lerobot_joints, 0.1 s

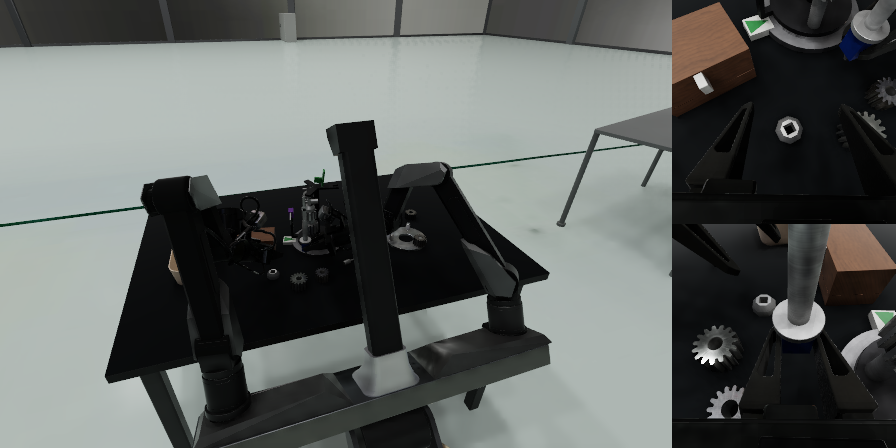R joints 47 114 -54 -51 20 -31, 321 82 80, 25 92 -30, 97 -26 2, 22. L joints -16 76 -16 -46 -21 22, 305 194 94, 59 -58 -56, -69 -73 3, 68. Camera -512 246 680, 81 -25 -53, -29 -96 0
{"right_j1.pos": 47.3, "right_j2.pos": 113.7, "right_j3.pos": -53.9, "right_j4.pos": -51.1, "right_j5.pos": 20.3, "right_j6.pos": -31.2, "right_grip.pos": 24, "left_j1.pos": -15.7, "left_j2.pos": 75.9, "left_j3.pos": -15.7, "left_j4.pos": -46.3, "left_j5.pos": -21.1, "left_j6.pos": 21.7, "left_grip.pos": 73}

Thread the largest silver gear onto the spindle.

{"right_j1.pos": 47.3, "right_j2.pos": 113.7, "right_j3.pos": -53.9, "right_j4.pos": -51.1, "right_j5.pos": 20.3, "right_j6.pos": -31.2, "right_grip.pos": 0, "left_j1.pos": -14.6, "left_j2.pos": 77.2, "left_j3.pos": -13.3, "left_j4.pos": -46.9, "left_j5.pos": -28.5, "left_j6.pos": 27.5, "left_grip.pos": 74}
